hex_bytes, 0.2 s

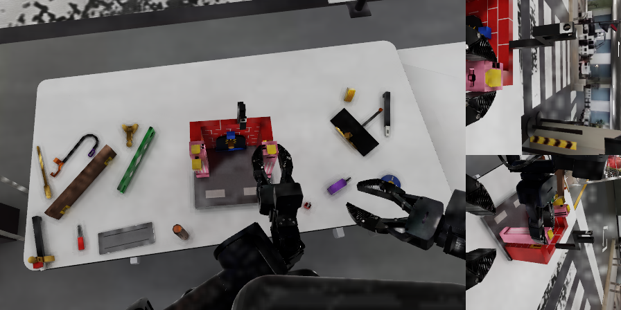R 265 688 166, -74 47 49, 55 0 84, 43. L 88 733 291, -7 26 96, 100 1 7, 36. Camera 925, 0 93 36, 100 0 0

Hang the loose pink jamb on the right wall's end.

8008008008008008009247F47F4834800800800FFF
